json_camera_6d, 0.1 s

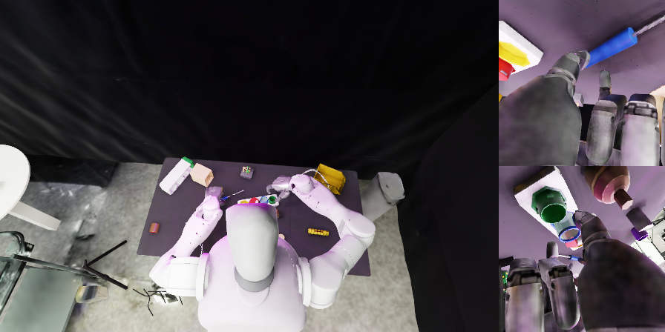R 131 163 1378, -22 61 76, 59 70 -40, 42, tips -48 -70 200, -46 -122 200, -25 -78 97, -4 -80 91, 14 -84 82. L -150 180 1429, 16 38 91, -37 -83 41, 25, tips -42 85 192, -42 120 193, -22 83 95, -3 85 90, 15 90 78. Camera 1357, -1 -50 -87
{"right": {"position": [0.131, 0.163, 1.378], "rotation": [0.776, -0.364, 0.516, 0.593, 0.700, -0.398], "gripper": 0.042, "thumb": [-0.048, -0.070, 0.200], "index": [-0.046, -0.122, 0.200], "middle": [-0.025, -0.078, 0.097], "ring": [-0.004, -0.080, 0.091], "little": [0.014, -0.084, 0.082]}, "left": {"position": [-0.150, 0.180, 1.429], "rotation": [-0.915, 0.404, -0.004, -0.369, -0.832, 0.415], "gripper": 0.025, "thumb": [-0.042, 0.085, 0.192], "index": [-0.042, 0.120, 0.193], "middle": [-0.022, 0.083, 0.095], "ring": [-0.003, 0.085, 0.090], "little": [0.015, 0.090, 0.078]}}

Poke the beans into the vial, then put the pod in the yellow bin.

{"right": {"position": [0.132, 0.163, 1.378], "rotation": [0.777, -0.364, 0.514, 0.592, 0.700, -0.399], "gripper": 0.045, "thumb": [-0.047, -0.070, 0.200], "index": [-0.046, -0.122, 0.200], "middle": [-0.025, -0.078, 0.097], "ring": [-0.004, -0.080, 0.091], "little": [0.014, -0.085, 0.082]}, "left": {"position": [-0.150, 0.180, 1.431], "rotation": [-0.911, 0.413, -0.005, -0.379, -0.831, 0.408], "gripper": 0.026, "thumb": [-0.042, 0.085, 0.192], "index": [-0.042, 0.120, 0.193], "middle": [-0.022, 0.083, 0.095], "ring": [-0.003, 0.085, 0.090], "little": [0.015, 0.090, 0.078]}}
